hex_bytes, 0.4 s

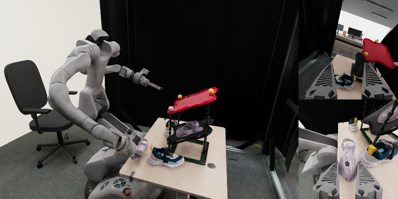R -80 722 1002, 29 71 64, 88 7 -47, 72. L 90 440 1465, 89 35 -30, -19 -31 -93, 119. Camera 786, 0 34 94, 100 0 0

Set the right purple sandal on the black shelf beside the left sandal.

A8180796661E9488FB74C800800800800800800032
